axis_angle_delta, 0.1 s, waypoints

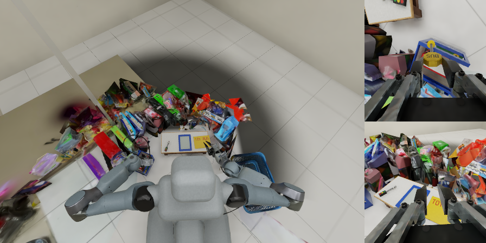R 403 -155 365, 80 47 -37, 50 -86 0, 20. L 310 310 261, 32 -10 -94, -94 5 -33, 30. Camera -85 35 1647, 47 -1 -88, -3 -100 -1

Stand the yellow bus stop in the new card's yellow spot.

right position: 0.0 0.0 0.0; gripper: 2.1
left position: -0.9 1.9 -0.1; rotation: 0.56 0.51 -0.65 9.9; gripper: 2.4
